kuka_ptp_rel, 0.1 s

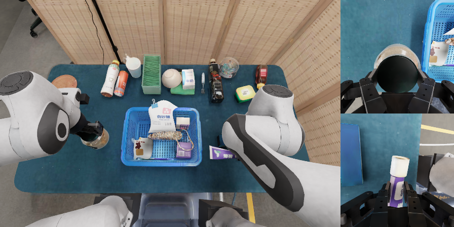R joints -4 -22 4 -160 -1 119 40, 276 -258 163, -33 -5 -94, -94 -8 34, 22. L joints 19 -41 -5 -164 -4 121 -34, 291 323 234, -3 -1 -100, 10 -99 1, 64. Camera 146 7 839, 38 3 -92, 9 -100 0

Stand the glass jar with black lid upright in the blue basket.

R: PTP_REL {A1 -1.27, A2 2.69, A3 -0.82, A4 -0.66, A5 -1.31, A6 3.58, A7 -0.81}
R: GRIP(0.4)
L: PTP_REL {A1 -3.47, A2 0.04, A3 -1.96, A4 0.15, A5 -1.75, A6 0.06, A7 0.07}
L: GRIP(23.7)
